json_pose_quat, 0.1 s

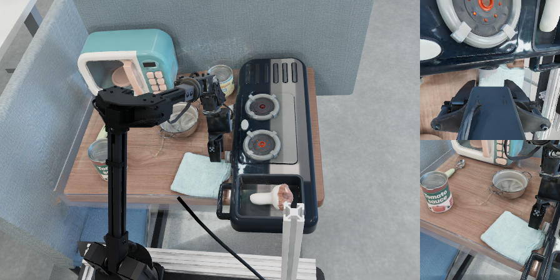R 291 -131 40, -46 -5 -89, -89 1 46, 39. Camera -205 -248 744, 59 15 -79, 8 -99 -13
{"arm": {"position": [0.291, -0.131, 0.040], "rotation": [0.185, 0.687, -0.687, -0.149], "gripper": 0.039}}

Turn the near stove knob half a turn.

{"arm": {"position": [0.290, -0.137, 0.034], "rotation": [0.226, 0.676, -0.675, -0.191]}}
